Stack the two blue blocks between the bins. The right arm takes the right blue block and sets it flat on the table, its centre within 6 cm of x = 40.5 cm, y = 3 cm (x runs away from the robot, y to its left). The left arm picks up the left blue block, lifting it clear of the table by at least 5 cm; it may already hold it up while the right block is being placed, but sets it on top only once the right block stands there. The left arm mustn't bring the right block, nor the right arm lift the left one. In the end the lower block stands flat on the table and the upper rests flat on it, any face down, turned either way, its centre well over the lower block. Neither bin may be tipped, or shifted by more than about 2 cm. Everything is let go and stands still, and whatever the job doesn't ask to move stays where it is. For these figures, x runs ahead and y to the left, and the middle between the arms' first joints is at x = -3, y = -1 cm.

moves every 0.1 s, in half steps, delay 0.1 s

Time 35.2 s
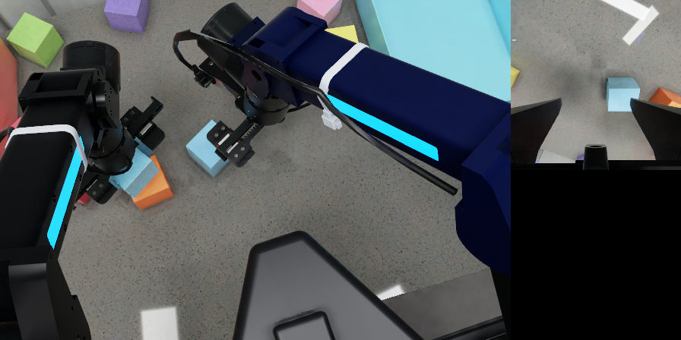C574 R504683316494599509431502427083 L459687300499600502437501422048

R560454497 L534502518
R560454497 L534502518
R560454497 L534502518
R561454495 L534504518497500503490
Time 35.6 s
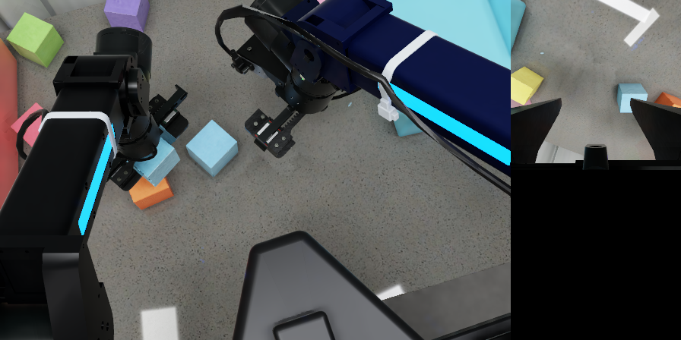C574 R516674316494599509431502427083 L466687305499600502436501423048

R559454495 L532504517
R534472495 L540504520499500504490
R511490493 L545504524
R498500493 L531504515499500502490
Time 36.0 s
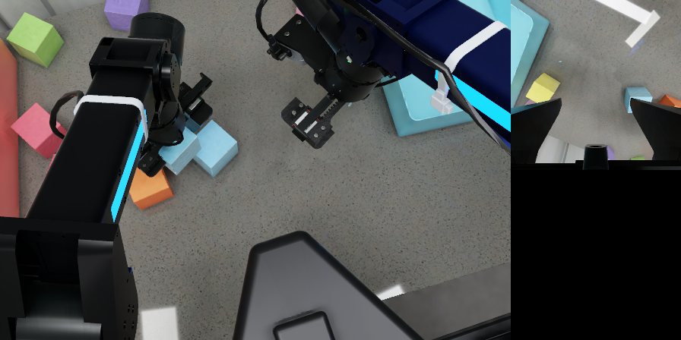C574 R525667316494599509431502427083 L474687310499600502435501424048

R498498495 L524504510
R498498495 L521504513
R498498495 L523506514497500501490
R497498497 L516506503
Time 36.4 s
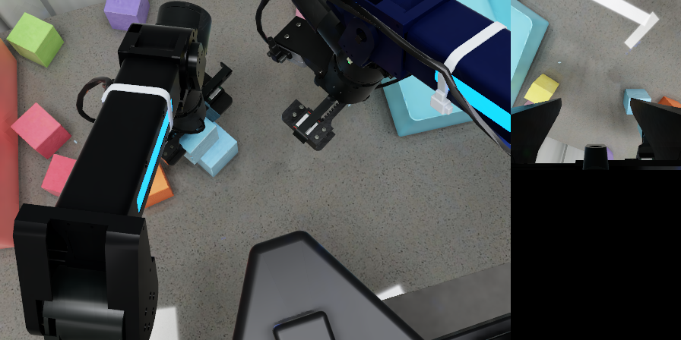C574 R525667316494599508432502427083 L480688313499600503435501424048

L510508501
L511508504
L511508506
L513508505499500502490
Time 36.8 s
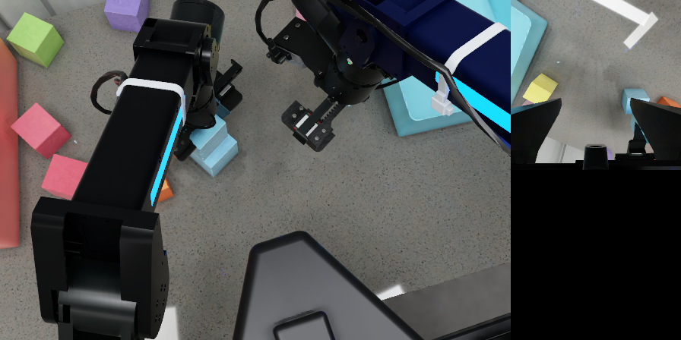C574 R525667315493599508432501426083 L483689315499600502434501425048

L506506502
L501510498
L496514499
L496516499
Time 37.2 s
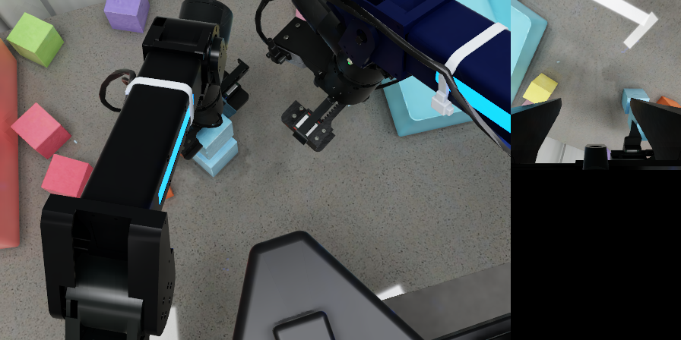C574 R525667315493599508432501426083 L484689315499600502434501425048

L496512499
L496508499
L496506499
L496506499
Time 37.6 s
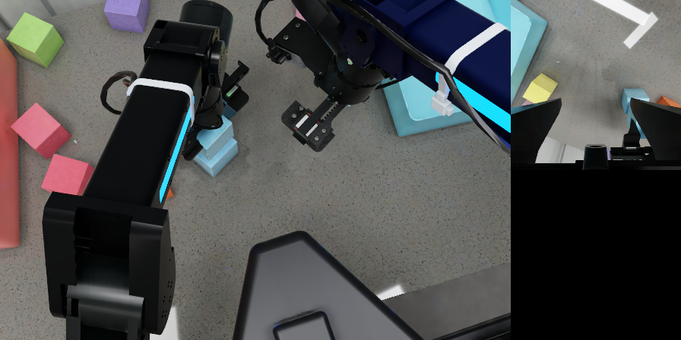C574 R525667315493599508432501426083 L485691315499600502434501425048

L496504499
hold
hold
hold
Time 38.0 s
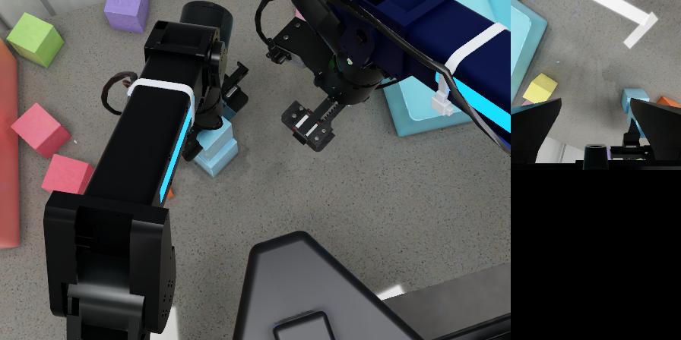C574 R525667315493599508432501426083 L484691315498600502434500425048

hold
L501510496499500502490
L504516495
L506516496
L507512498
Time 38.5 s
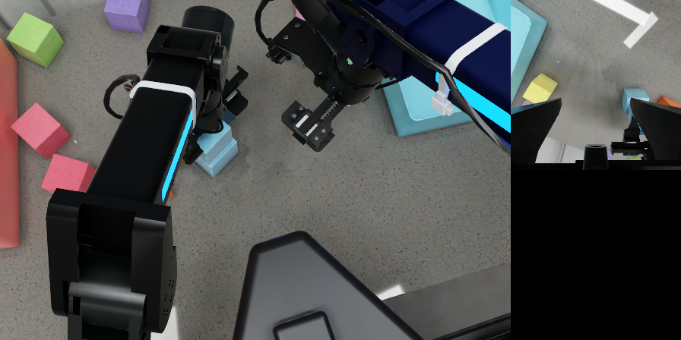C574 R525667316493599508432501426083 L484693314497600501434499425048

L504512501
L501512503
L502510501
L502506501
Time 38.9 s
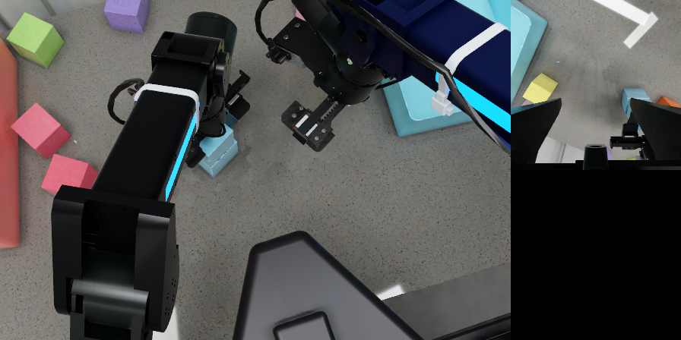C574 R525667316493599508432501426083 L485696314497600501434499425048

L502506501
L502502501499502502537
L502500501499502502537
L502498501500502500530
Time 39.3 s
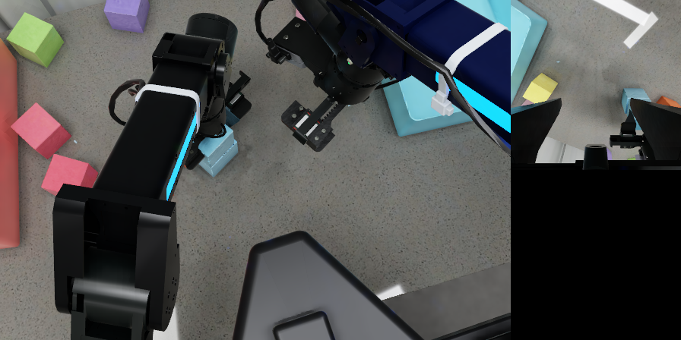C574 R525667316493599508432501426083 L485696314497600501434499425063

L502496501500500500511
hold
hold
hold
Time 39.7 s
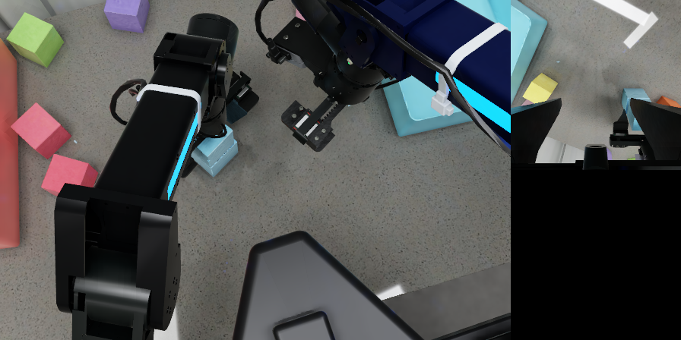C574 R525667316493599508432501426083 L485696314497600501434499425083

L504470501503500499500
L504444499
L499416496
L491404489
L476410471
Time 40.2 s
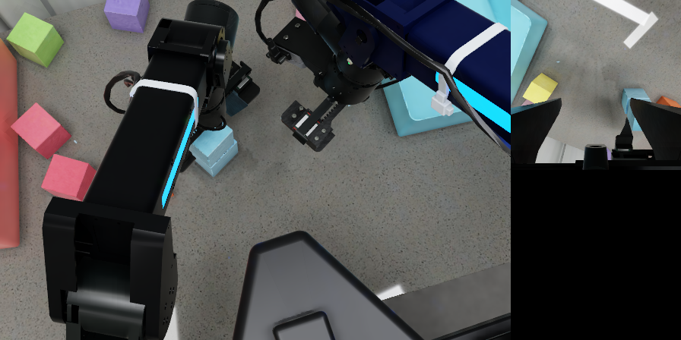C574 R525667316493599508432501426083 L485686313497600502434499425083

L466420459
L457428452
L456432449
L475458468
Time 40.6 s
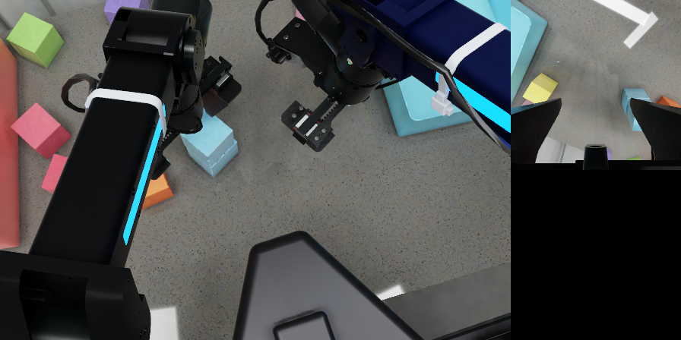C574 R525667316493599508432501426083 L478671306497600502435499424083

L493482489
L503498497
L503500497
hold
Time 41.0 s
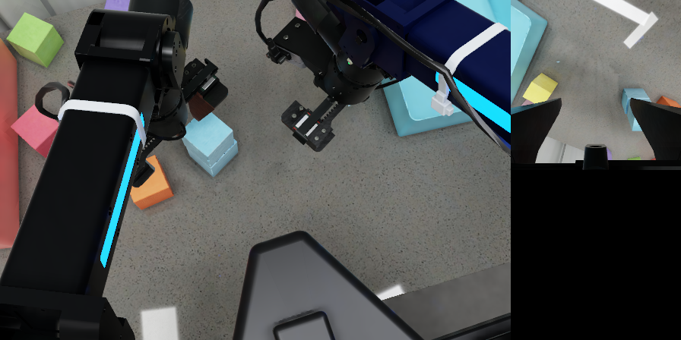C574 R525667316493599508432501426083 L476667304497600502435500424083

hold
L502496501
L502498501
hold
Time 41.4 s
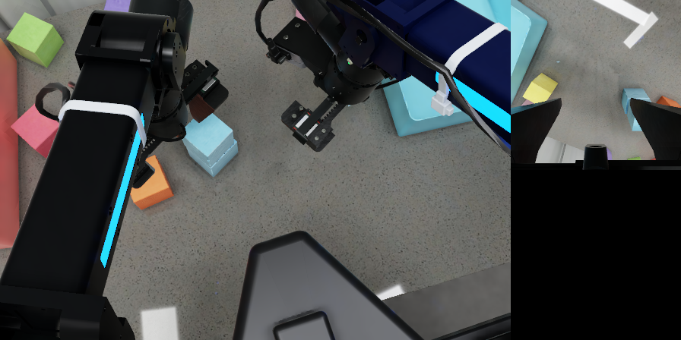C574 R525667316493599508432501426083 L476667303497600502434499425083

hold
hold
hold
hold
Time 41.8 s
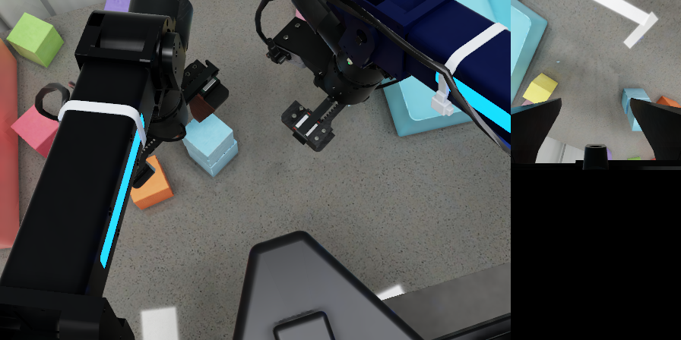C574 R525667316493599508432501426083 L476667303497600502434500425083

hold
hold
hold
hold
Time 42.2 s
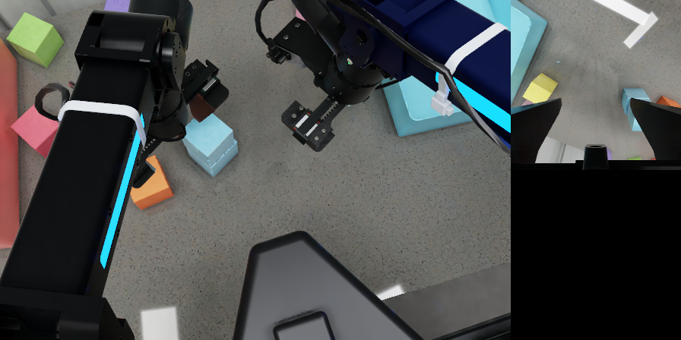C574 R525667316493599508432501426083 L476667303497600502434500425083

hold
hold
hold
hold
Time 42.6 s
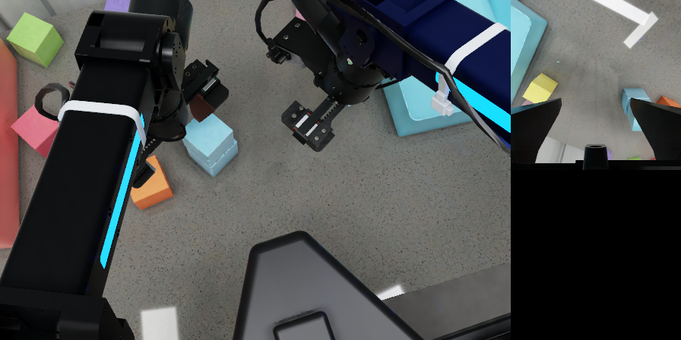C574 R525667316493599508432501426083 L476667303497600502434500425083

done
